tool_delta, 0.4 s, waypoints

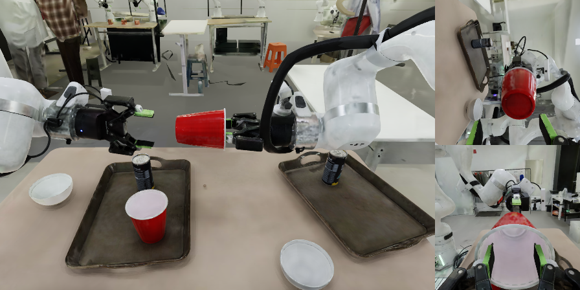R 4 304 533, -100 0 0, 0 1 100, 59. L -153 310 541, 99 13 1, 13 -99 1, 76. Camera 576, 0 54 84, 100 -1 0

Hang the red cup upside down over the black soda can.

R500500500500500500501 L492512530486498500501
